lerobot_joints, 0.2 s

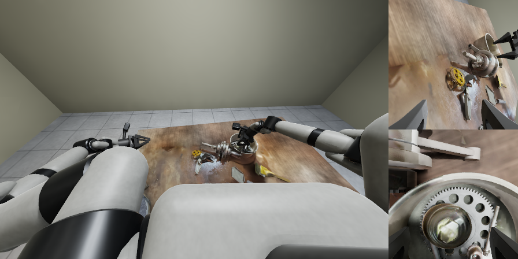R joints -35 51 -49 -86 7 24 -49, 523 -236 97, 13 34 -93, 95 -32 1, 65. L joints 11 74 4 -97 81 37 -56, 464 321 181, 47 -82 -33, -34 -51 79, 45. Torso joints 680. Base. Camera 62 60 679, 70 0 -72, -1 -100 0
{"right_j1.pos": -34.6, "right_j2.pos": 50.5, "right_j3.pos": -48.5, "right_j4.pos": -86.1, "right_j5.pos": 7.3, "right_j6.pos": 23.8, "right_j7.pos": -49.4, "right_grip.pos": 72, "left_j1.pos": 10.7, "left_j2.pos": 74.0, "left_j3.pos": 3.9, "left_j4.pos": -97.1, "left_j5.pos": 81.0, "left_j6.pos": 36.8, "left_j7.pos": -55.7, "left_grip.pos": 50, "t1.pos": 680.0, "forward.pos": 0.0, "left.pos": 0.0, "turn_left.pos": 0.0}

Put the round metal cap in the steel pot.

{"right_j1.pos": -37.8, "right_j2.pos": 56.7, "right_j3.pos": -49.1, "right_j4.pos": -91.7, "right_j5.pos": 11.0, "right_j6.pos": 24.5, "right_j7.pos": -50.8, "right_grip.pos": 73, "left_j1.pos": 10.7, "left_j2.pos": 74.0, "left_j3.pos": 3.9, "left_j4.pos": -97.1, "left_j5.pos": 81.0, "left_j6.pos": 36.8, "left_j7.pos": -55.7, "left_grip.pos": 51, "t1.pos": 680.0, "forward.pos": 0.0, "left.pos": 0.0, "turn_left.pos": 0.0}
